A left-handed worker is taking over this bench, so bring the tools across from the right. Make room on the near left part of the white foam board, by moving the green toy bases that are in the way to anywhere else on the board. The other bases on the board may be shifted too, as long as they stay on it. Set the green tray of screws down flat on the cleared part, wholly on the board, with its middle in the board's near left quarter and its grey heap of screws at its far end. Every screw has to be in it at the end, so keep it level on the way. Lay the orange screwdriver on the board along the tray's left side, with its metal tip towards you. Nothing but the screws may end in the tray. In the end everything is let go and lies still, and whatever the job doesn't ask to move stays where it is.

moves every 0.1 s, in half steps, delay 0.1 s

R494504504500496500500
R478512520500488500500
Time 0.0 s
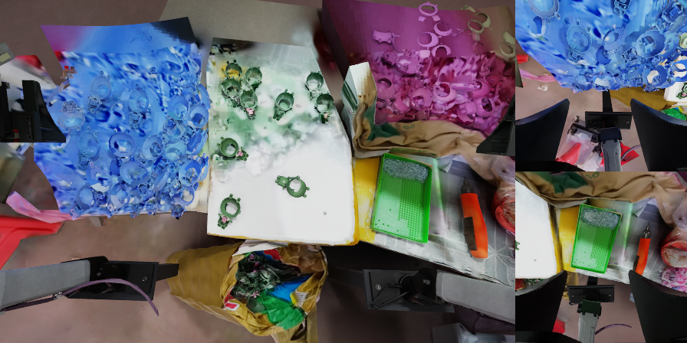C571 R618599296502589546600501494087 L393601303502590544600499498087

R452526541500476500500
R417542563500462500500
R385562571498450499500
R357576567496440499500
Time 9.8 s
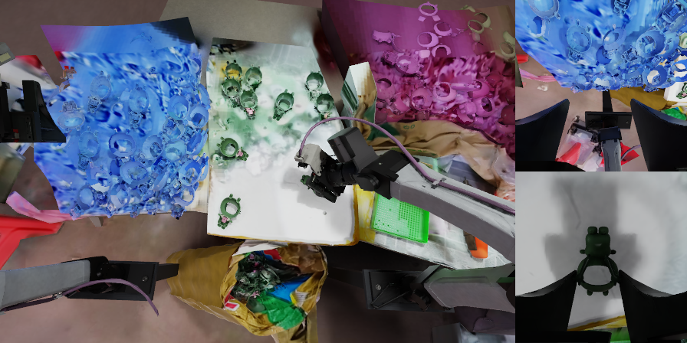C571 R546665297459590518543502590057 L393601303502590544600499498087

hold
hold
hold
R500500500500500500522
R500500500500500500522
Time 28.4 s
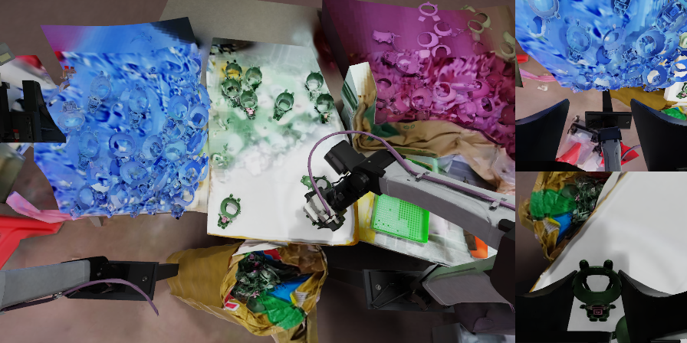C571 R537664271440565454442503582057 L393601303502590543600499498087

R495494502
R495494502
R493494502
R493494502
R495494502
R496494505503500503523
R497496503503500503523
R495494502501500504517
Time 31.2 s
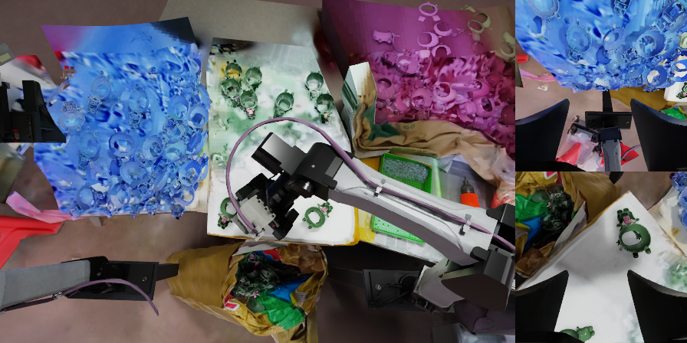C571 R500646273450579465430487570084 L393601303502590543600499498087

R432498519522500493500
R443498519520500492500
R465496516515502494500
R470496515514502496500
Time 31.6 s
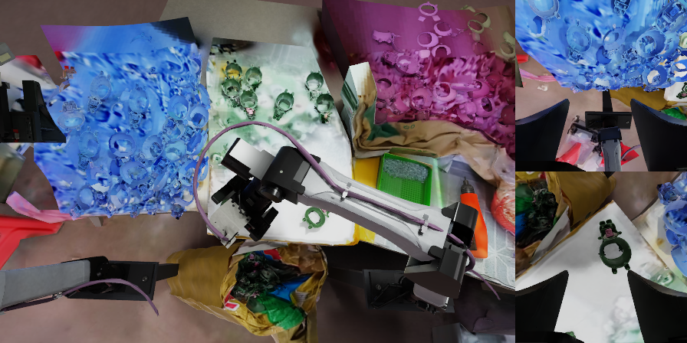C571 R489647274454584470427484567084 L393601303502590543600499498087

R472494514511502498500
R468494512511502498500
R472496507510502497500
R475498506510502497500
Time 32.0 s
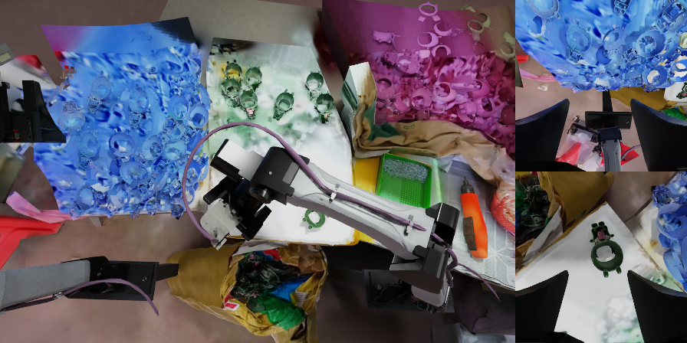C571 R485647275455585473426483566084 L393601303502590543600499498087

R477496507510502497500
R477496507510502497500
R476496509509502499500
R482496509507502498500
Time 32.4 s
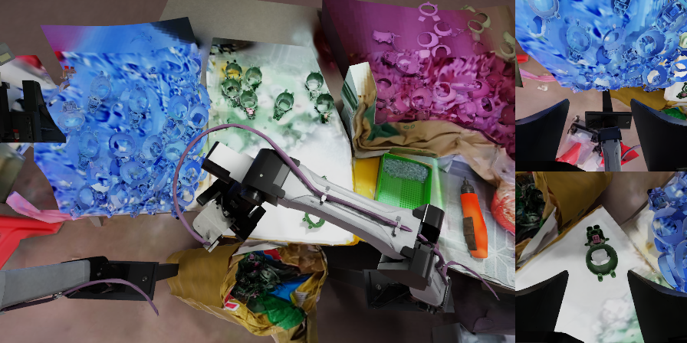C571 R482647275457586474426482565084 L393601303502590543600499498087

R489496507505502498500
R492496506
R492496504
R492496504
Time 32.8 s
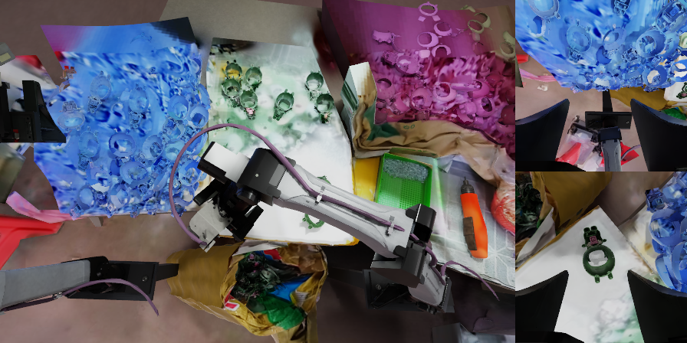C571 R481647276457587475426482564084 L393601303502590543600499498087

R492496504
R495498502
hold
hold
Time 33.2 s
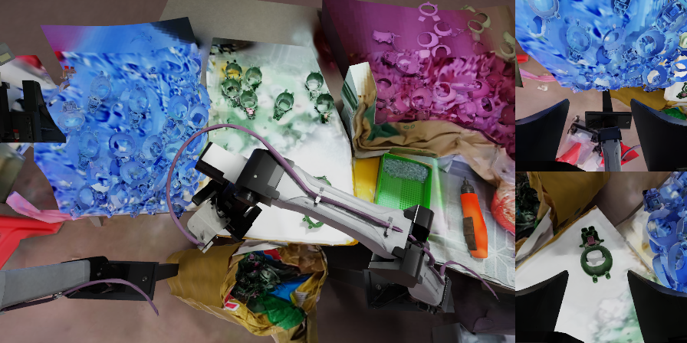C571 R480647276457587477426481564084 L393601303502590543600499498087

hold
hold
hold
R496518501
R491538501
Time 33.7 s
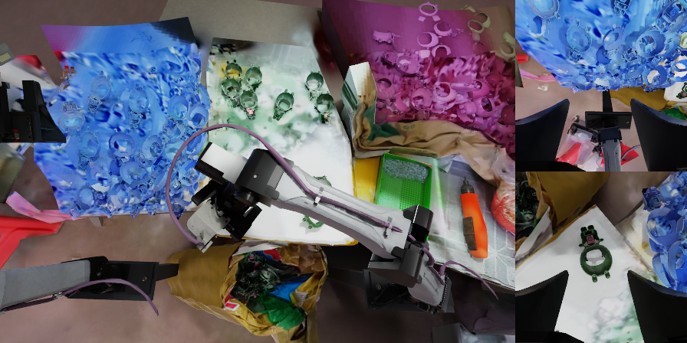C571 R480647276457588477426481565084 L393601303502590543600499498087

R491556501500502500500
R504570495498502495500
R511568493496502492500
R510554495496500494500
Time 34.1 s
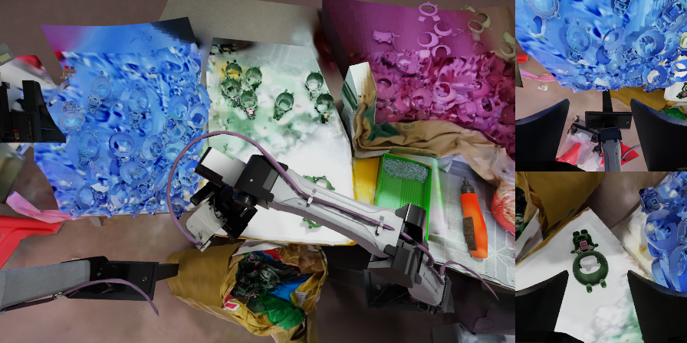C571 R478653277455587479427478565084 L393601303502590543600499498087

R508540494
R510540495
R510540495498500495500
R511542493496500494500
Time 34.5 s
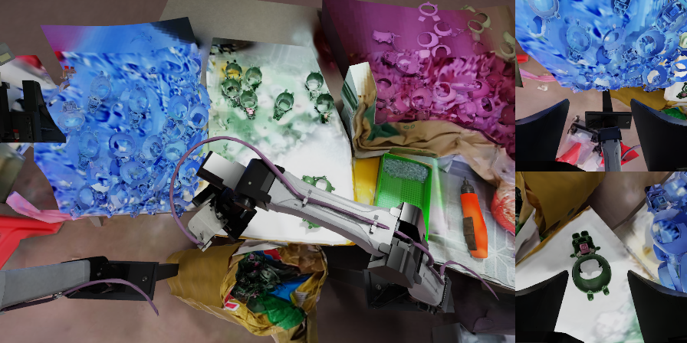C571 R477657277455587479427478565084 L393601303502590543600499498087

R511540493496500494500
R511542493496500494500
R511538493498500495500
R511532493498500495500
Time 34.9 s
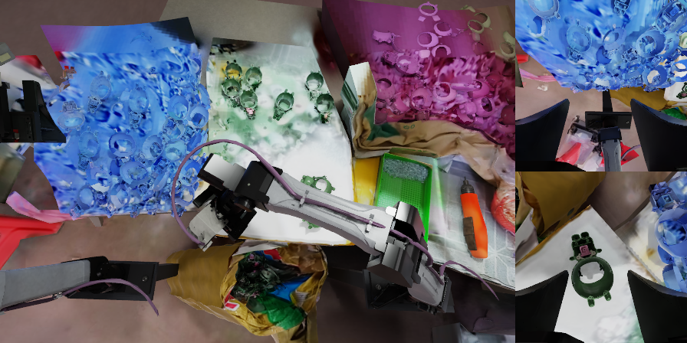C571 R477659277455587479427478565084 L393601303502590543600499498087

R513528494498500495500
R511524493
R513524494498500495500
R513522494
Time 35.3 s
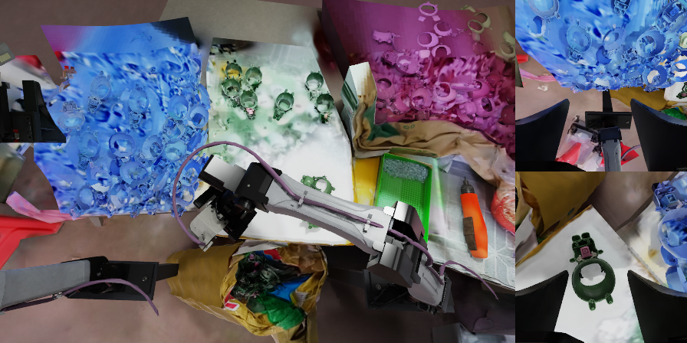C571 R477660277455587479427478565084 L393601303502590543600499498087

R510520495
R508514496
R503506497
R503504497
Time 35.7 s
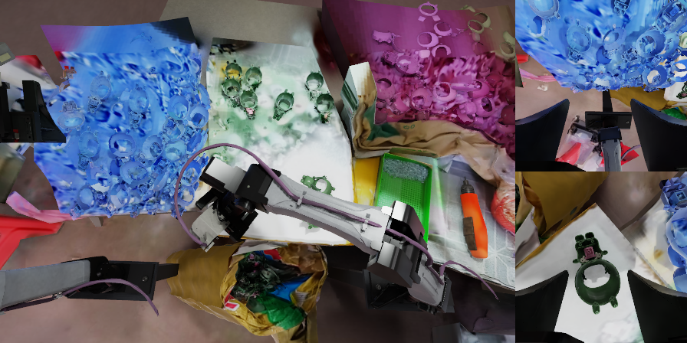C571 R478663277457587478427480565084 L393601303502590543600499498087

hold
hold
hold
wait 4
R500498500500500500460
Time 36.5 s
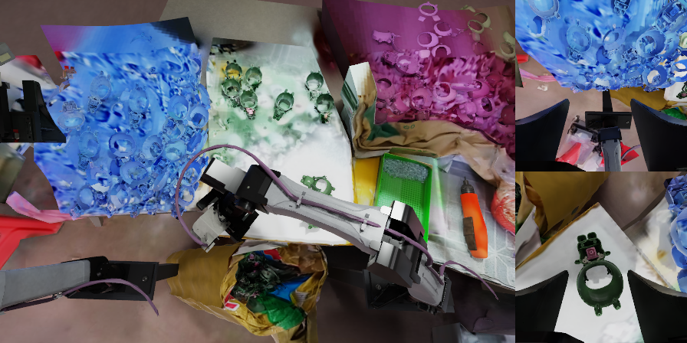C571 R479663277457588478427481565084 L393601303502590543600499498087

R500498500500500500460
R499498502500500500475
R500498500500500500485
R499498502500500500485
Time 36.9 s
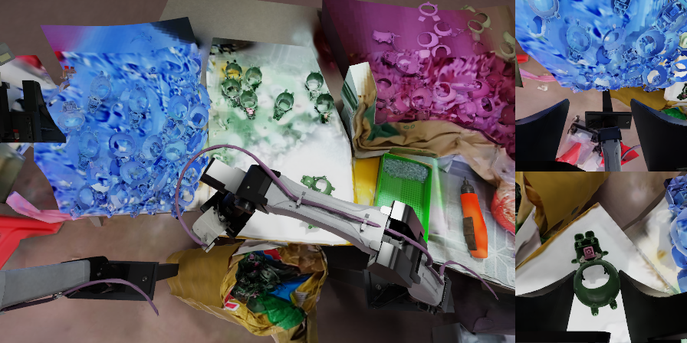C571 R479663277457588478427481565058 L393601303502590543600499498087

R499498502500500500485
R500478500
R499460502
R492432504
R485412507504500508490
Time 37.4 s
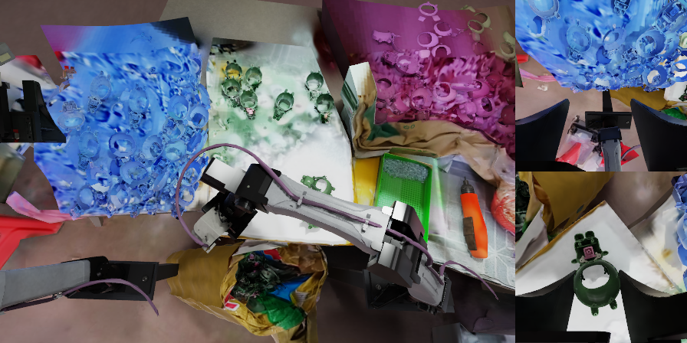C571 R481660276460589476426484566058 L393601303502590543600499498087

R484434509504500508490
R485464507504500508490
R492490506
R495496502
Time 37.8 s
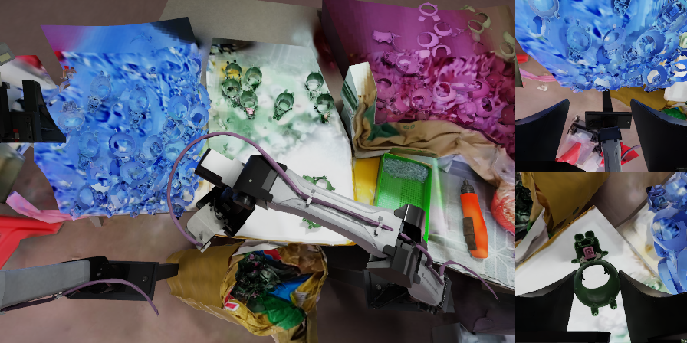C571 R479652276457588478427481565058 L393601303502590543600499498087

R495496502
R495496502
R495496502
R497496503
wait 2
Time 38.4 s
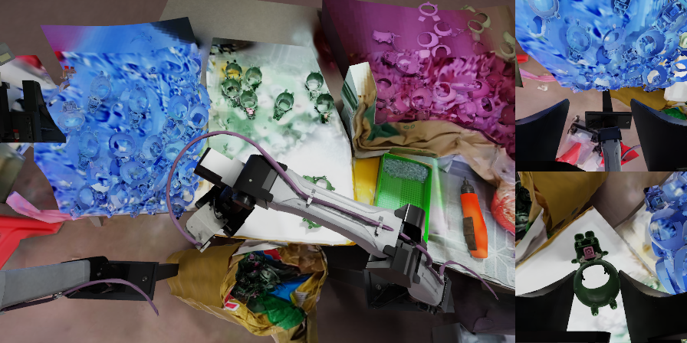C571 R478651277457587478427480565058 L393601303502590543600499498087

hold
hold
hold
hold
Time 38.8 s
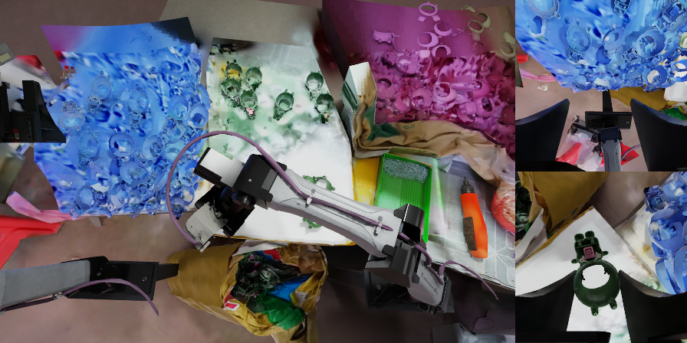C571 R478652277457587478427480565058 L393601303502590543600499498087

hold
R517476512500506500490
R536450525500512500490
R552448539501518503490
R563442557504520508490
R578442563504522508490
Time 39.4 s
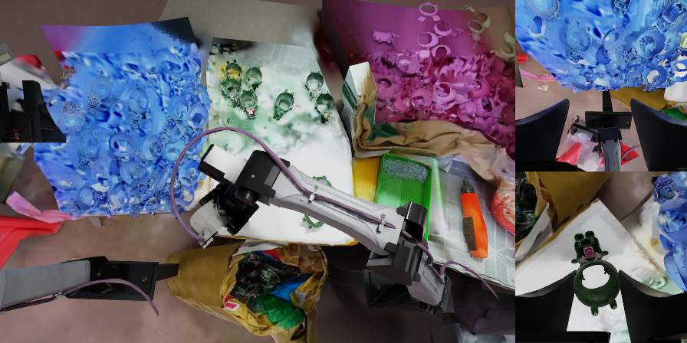C571 R483651279459588478429484569058 L393601303502590543600499498087

R563454545504516506490
R561468538502514505490
R567480538503514503490
R579480542503516503490
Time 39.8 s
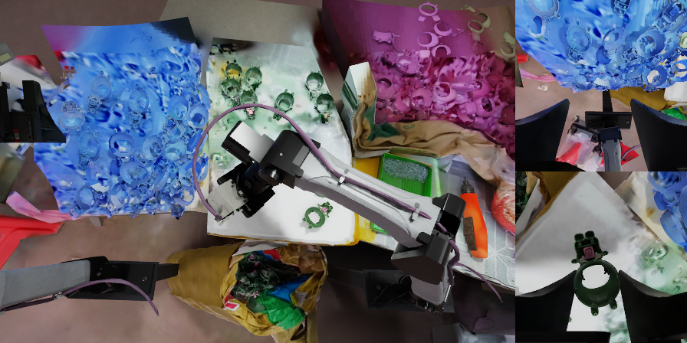C571 R493647287456588483436483575058 L393601303502590543600499498087

R565474539504512506490
R565472539504512506490
R567474538504512506490
R578478544503512503490
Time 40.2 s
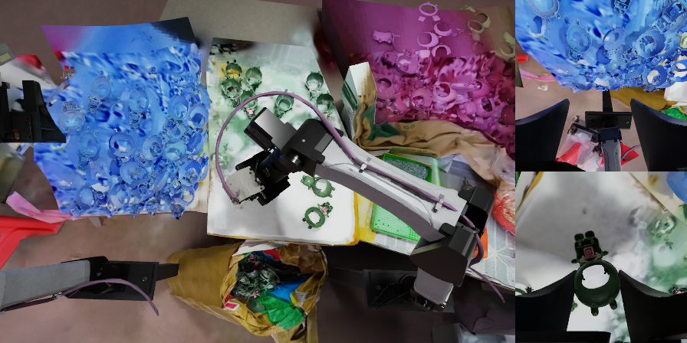C571 R503647294455588486443483581058 L393601303502590543600499498087

R562478534504510506490
R563478532504508506490
R567480531504508506490
R576478538504510506490
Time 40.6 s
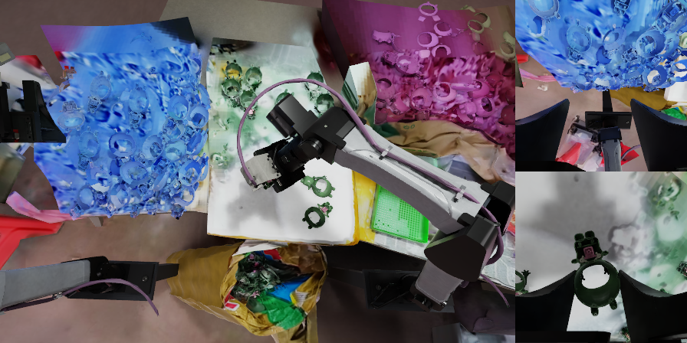C571 R513647301455589490450484585058 L393601303502590543600499498087

R561478531504508506490
R558478528504508508490
R562480528504508508490
R572480535502510507490
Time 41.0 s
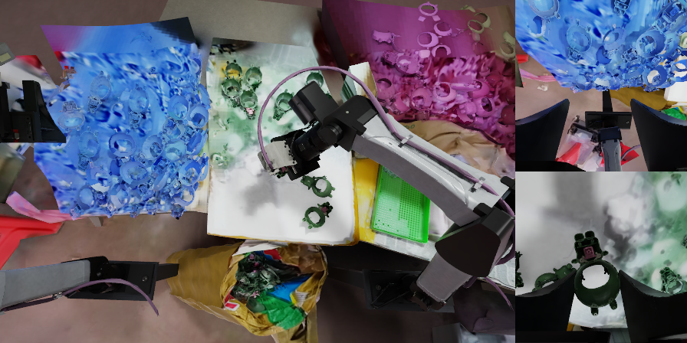C571 R523647309454589494456483588058 L393601303502590543600499498087

R560478529504508506490
R559484526504508506490
R564488524502508505490
R572492531502512505490
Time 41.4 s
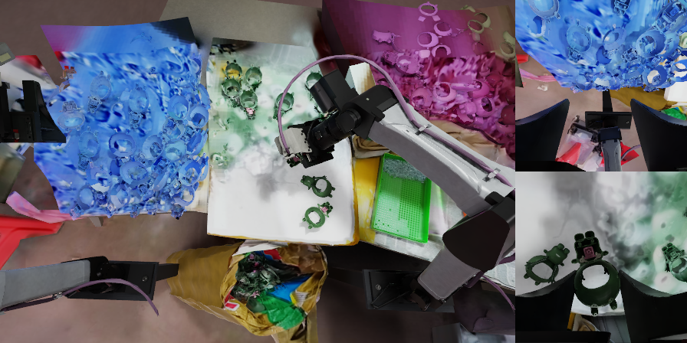C571 R533647316454589498464483592058 L393601303502590543600499498087

R560490523502508505490
R539514509502502505490
R522534499502498505490
R515546493502496505490
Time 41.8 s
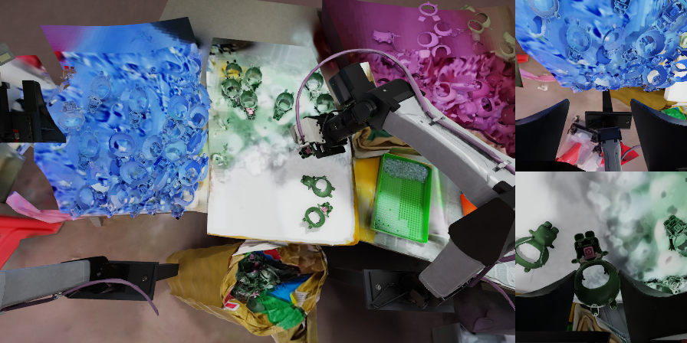C571 R541649322453588502470482594058 L393601303502590543600499498087

R516540491501496504490
R518528491
R513522492
R510524491
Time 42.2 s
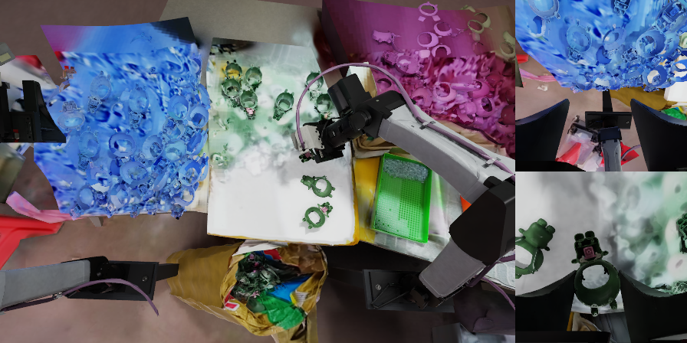C571 R543656323453588503469481593058 L393601303502590543600499498087

R508524488
R508524488
R508524488
R508526488
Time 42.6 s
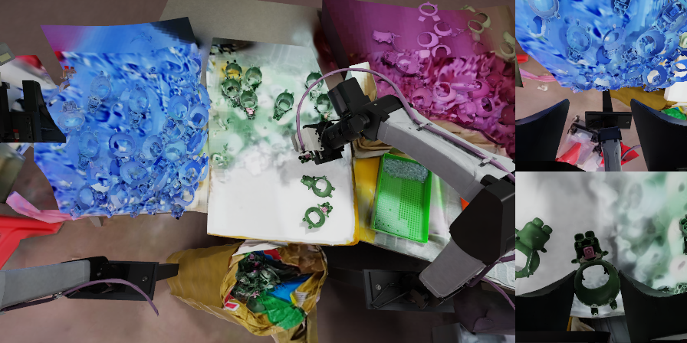C571 R543658323452588503469480593058 L393601303502590543600499498087

R511530487
R510526489
R511522487
R508518488
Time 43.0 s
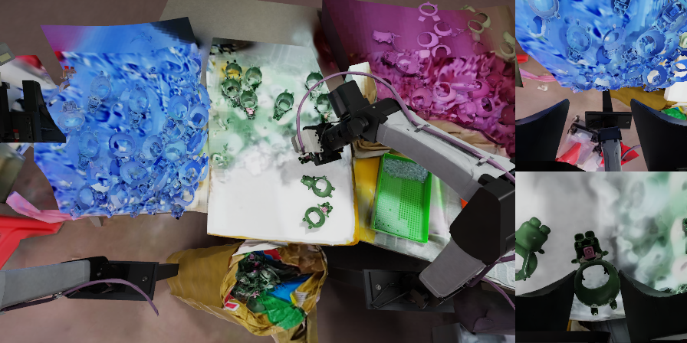C571 R543660323452588504469479593058 L393601303502590543600499498087

R509518486
R509518486
R509518486
R506512489
R501504496
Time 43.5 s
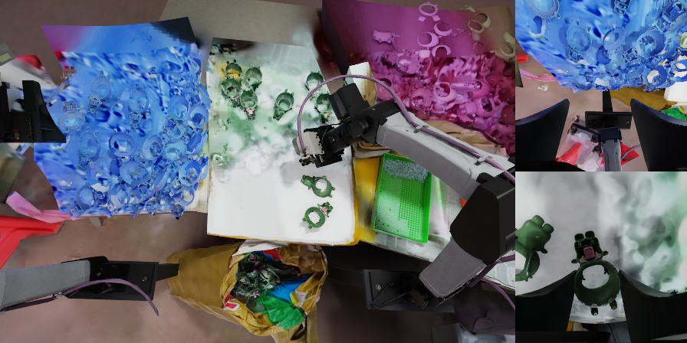C571 R544662322452588502469481593058 L393601303502590543600499498087

hold
hold
hold
hold
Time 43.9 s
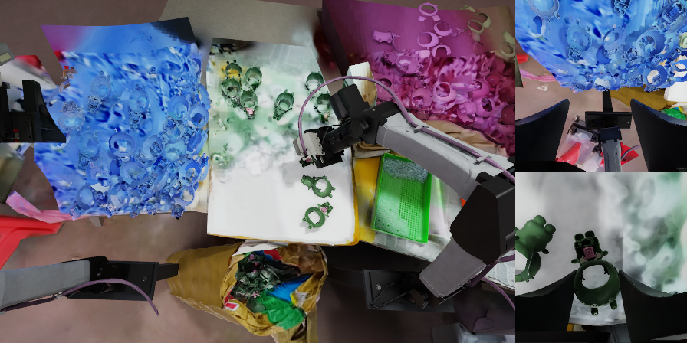C571 R544663321451587501468481593058 L393601303502590543600499498087

hold
R500498500500502500522
R500498500500502500522
R500498500500500500517
hold
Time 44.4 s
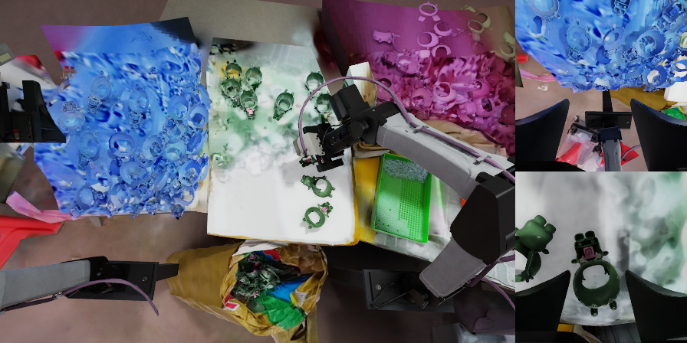C571 R544663321451587501468481593078 L393601303502590543600499498087

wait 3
R499472497
R498446493
R496416494
R489384507511500506500
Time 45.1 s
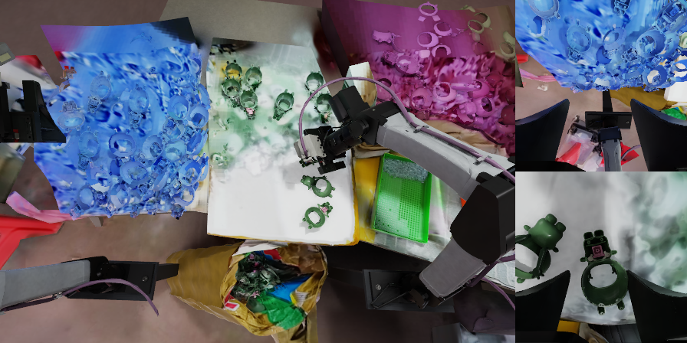C571 R545662318454588497468486594078 L393601303502590543600499498087

R499380497516510503500
R513390486516520501500
R539424467514532496500
R559460450508542488500
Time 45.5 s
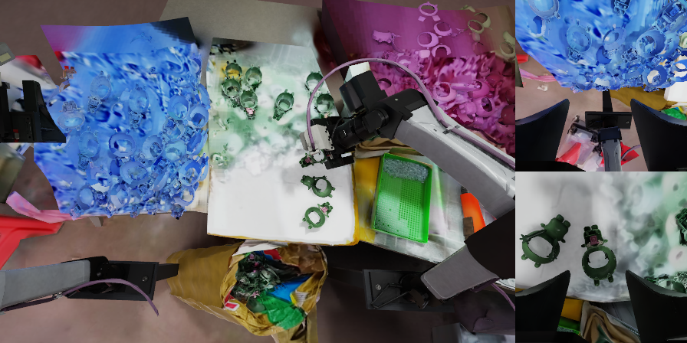C571 R547647317452588504473481594078 L393601303502590543600499498087

R553488457503536486500
R556496460503540486500
R563496458503544484500
R555492464505538487500
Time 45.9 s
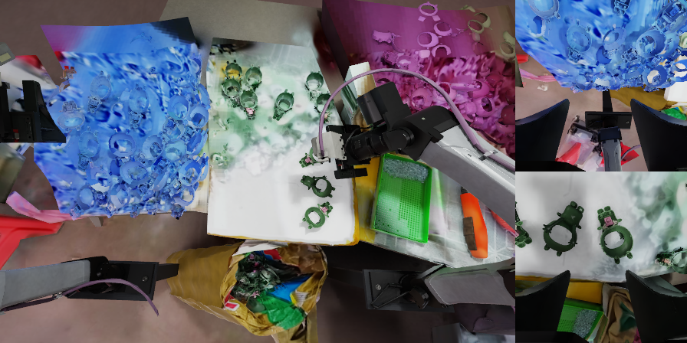C571 R555645309458590512488481598078 L393601303502590543600499498087

R559488469506540487500
R567492466507542486500
R559496469505538487500
R562492473506540487500
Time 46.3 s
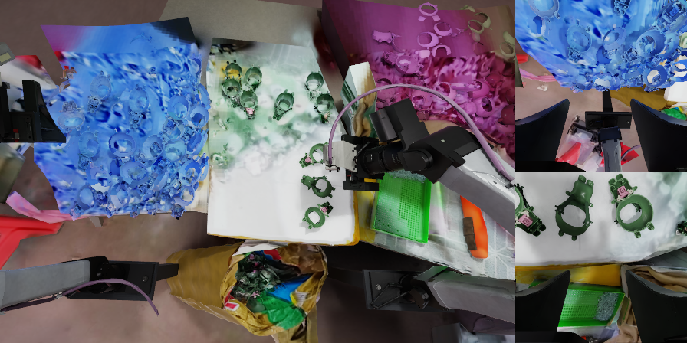C571 R564645301466592519504481598078 L393601303502590543600499498087

R572496470507544486500
R563496475506538487500
R567494478503542486496
R574496476497546484500
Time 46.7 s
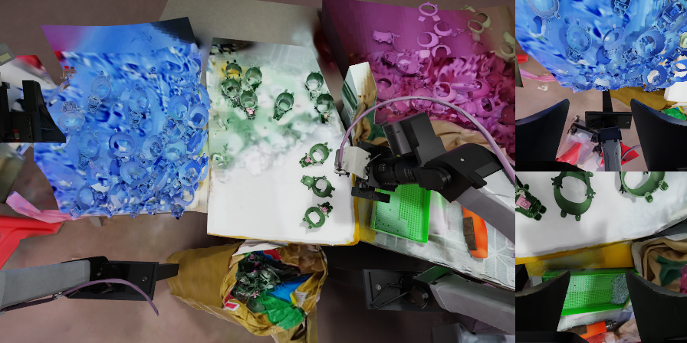C571 R572645296474593526520479596078 L393601303502590543600499498087

R587500468491554482500
R589500467491556482500
R591500470493556483500
R590500472494556481500
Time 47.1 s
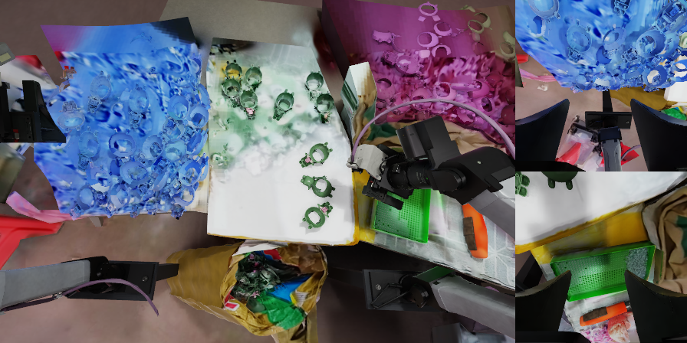C571 R584646291486596524541484590075 L393601303502590543600499498087

R592500472494554481500
R594502473492554480500
R594502473492554480500
R593502475492552480500
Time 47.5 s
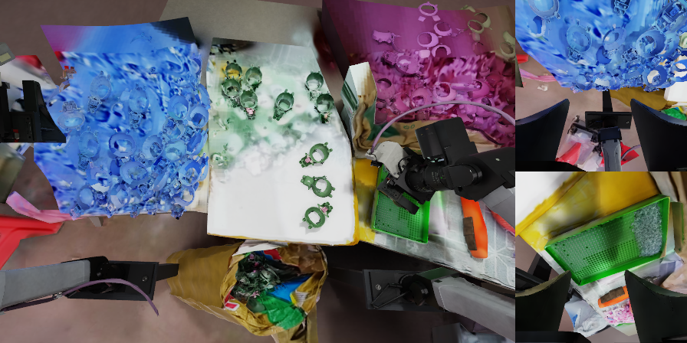C571 R597646287499598519562485577075 L393601303502590543600499498087

R593504475490552480495
R594506473488550479495
R592508472486550478500
R592506472486550478500
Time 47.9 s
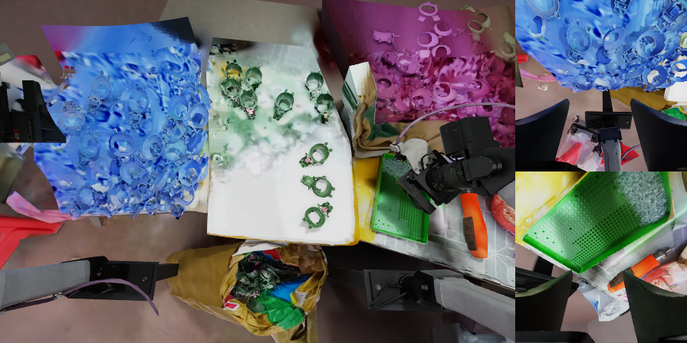C571 R611647283510599513580484558071 L393601303502590543600499498087

R593504475486550478500
R593502475486550478500
R594498479487548477500
R594492484489548477500
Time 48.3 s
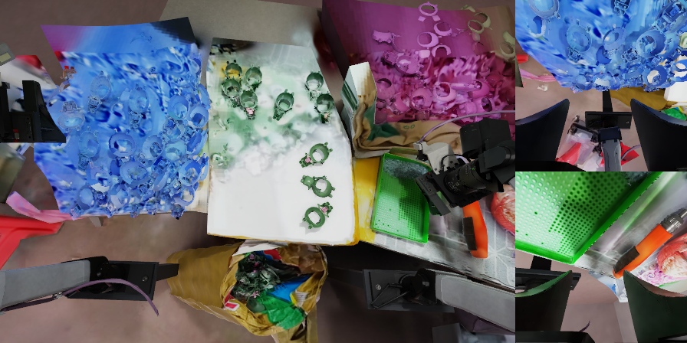C571 R624650278518598500592483537071 L393601303502590543600499498087

R595488488491548476500
R595488488491548476500
R568486494493532478500
R563486494493530478500
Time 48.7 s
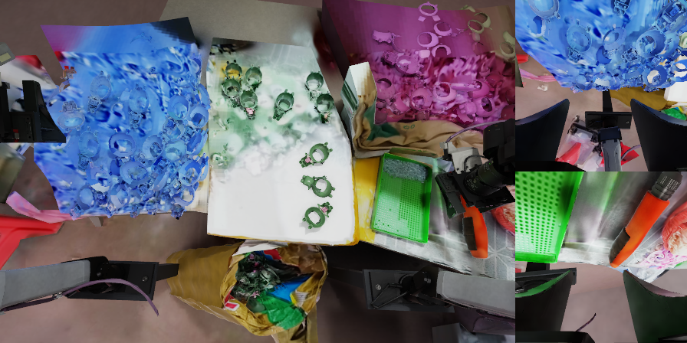C571 R637652274523597488597479514071 L393601303502590543600499498087

R561486495494528481500
R565486495494530481500
R550486496495522484500
R545484498495518484495
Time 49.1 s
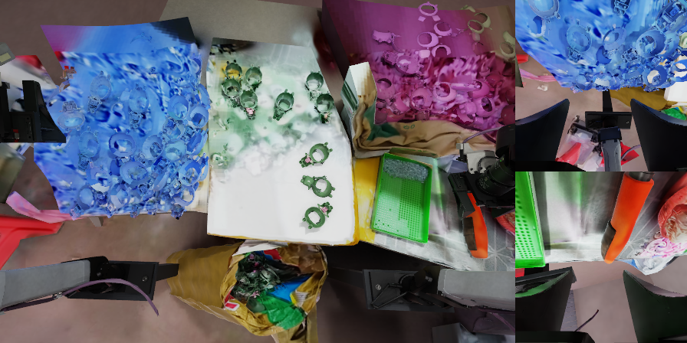C571 R644652272524595480597475501071 L393601303502590543600499498087

R540484499495516484495
R542486500495516484500
R539486498494514485500
R536486500496514486500
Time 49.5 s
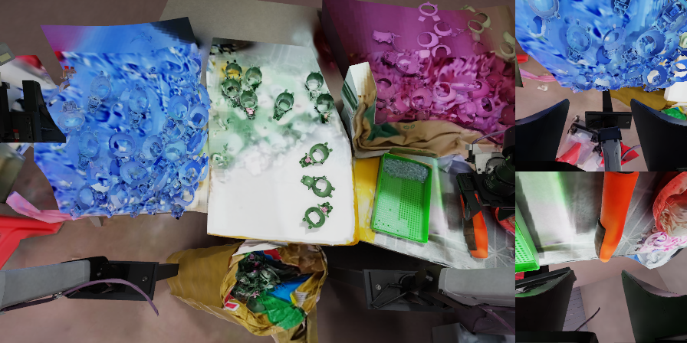C571 R648652271525594476596473494067 L393601303502590543600499498087

R536486500496512486500
R536486500496512486500
R534486501496510486500
R527486503496508488500
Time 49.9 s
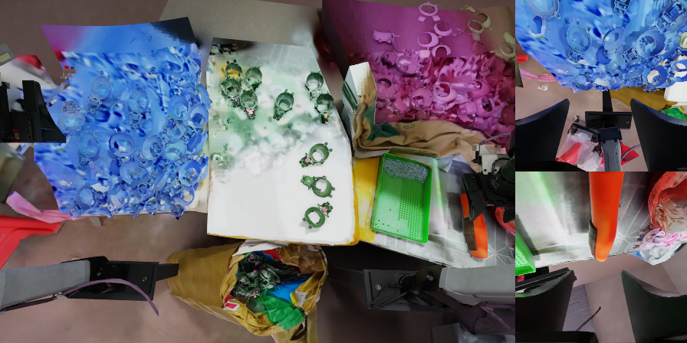C571 R651653270525593474595471489067 L393601303502590543600499498087

R522486503496506488500
R520486505498504489500
R520484505498502489500
R520484505498502489500
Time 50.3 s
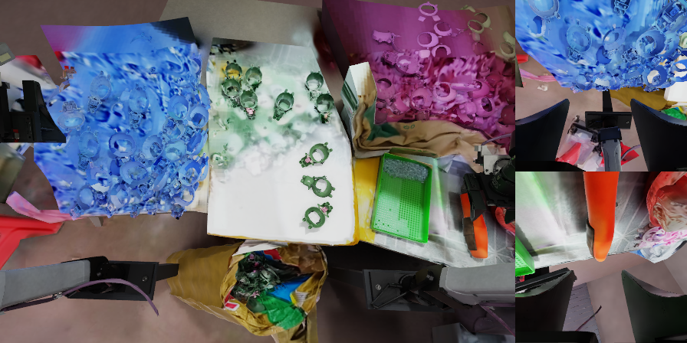C571 R652653270525593473595471488067 L393601303502590543600499498087

R520484505498502489500
R516488503499502491500
R510494501
R504496499
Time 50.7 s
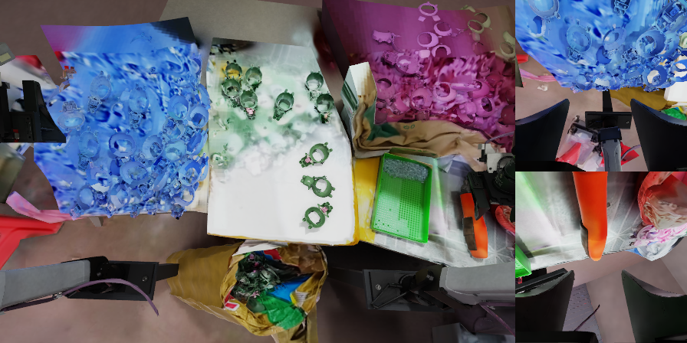C571 R654651271529592472593467487067 L393601303502590543600499498087

R502498501
hold
hold
hold
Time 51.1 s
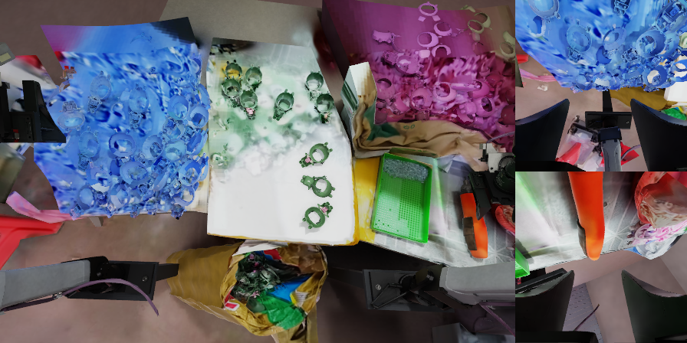C571 R654651271530591471593466487067 L393601303502590543600499498087

hold
R501526498
R504552495
R505572485
R498576470492498506500
R496568467491496508500
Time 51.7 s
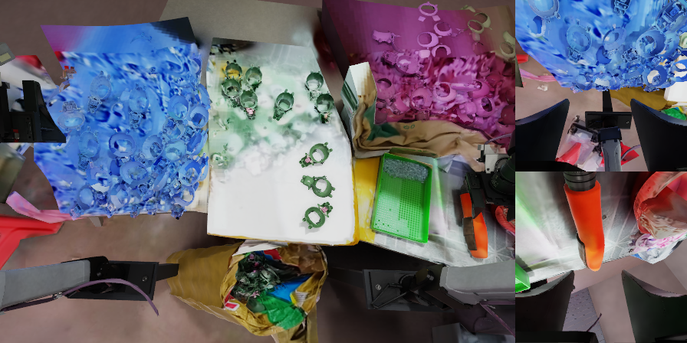C571 R657657272531591474592464484067 L393601303502590543600499498087

R497556472492496506500
R496544475492496506500
R495538477492494506500
R497534478494494504500
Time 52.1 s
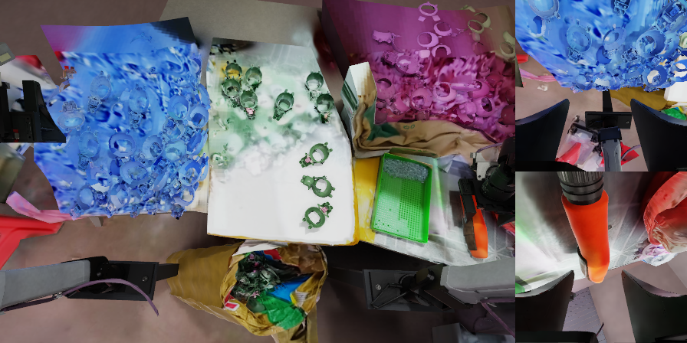C571 R658664270530591473592465484067 L393601303502590543600499498087

R495532477494496504500
R494530475492496506500
R495530477492496506500
R495530477492494506500
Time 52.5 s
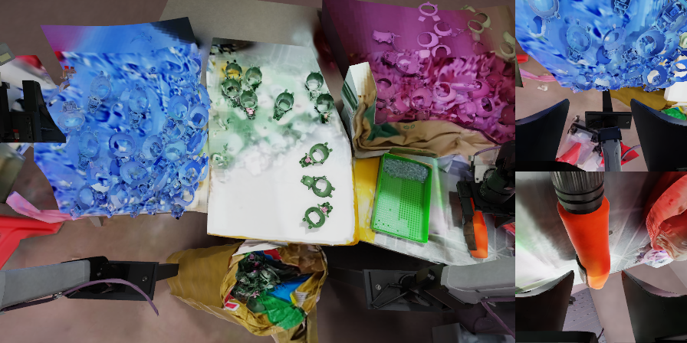C571 R659667269530591473592465484067 L393601303502590543600499498087

R494528479494494504500
R491522478494494504500
R490516480494496504500
R489514482494496504500
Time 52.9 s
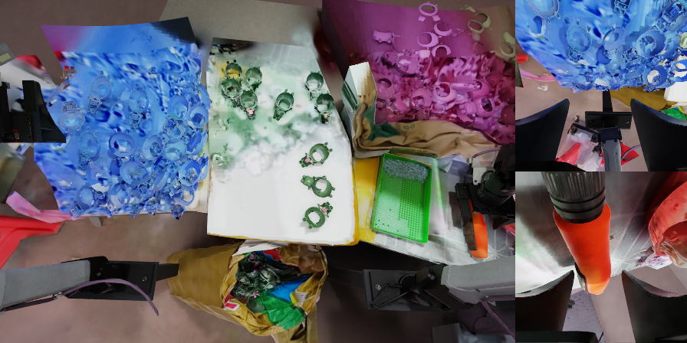C571 R659670268530591473592465484067 L393601303502590543600499498087

R491512484494496504500
R491512484494496504500
R491512484494496504500
R492510487494496504500
